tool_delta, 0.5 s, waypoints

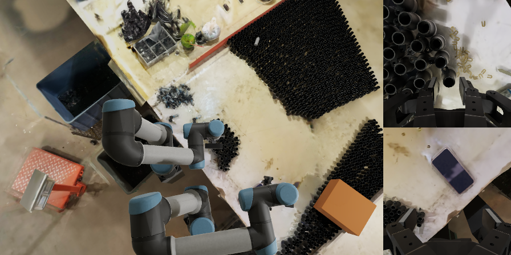R 327 1150 -31, -1 100 -2, -14 -2 -99, 85. L 118 1392 266, 0 100 0, -100 0 2, 30. Camera 1457, 0 97 23, 100 0 0

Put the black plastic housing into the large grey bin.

R500500500 L499500516500500500470
